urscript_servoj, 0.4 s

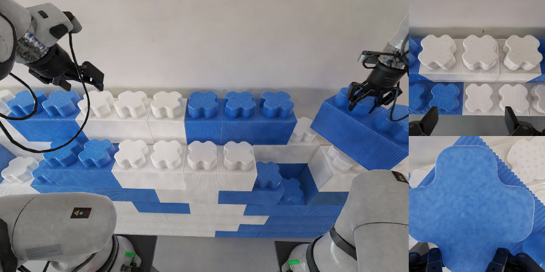R joints 72 -70 -73 -124 -65 88 31, 457 -522 1138, 1 -1 -100, -21 -98 0, 57. L joints 4 -63 6 -159 3 123 6, 348 358 1287, 47 0 -88, 1 -100 0, 90. Camera -106 2 1603, 67 4 -74, 4 -100 -2
servoj([1.2593, -1.2282, -1.2799, -2.1578, -1.1273, 1.5309, 0.5456]) # right
rq_move(94) # right
servoj([0.0648, -1.1065, 0.1048, -2.7826, 0.0456, 2.1508, 0.1069]) # left
rq_move(0) # left

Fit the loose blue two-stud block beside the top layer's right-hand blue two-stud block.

servoj([1.3567, -1.2326, -1.2715, -2.1188, -1.1191, 1.4955, 0.2876]) # right
rq_move(208) # right
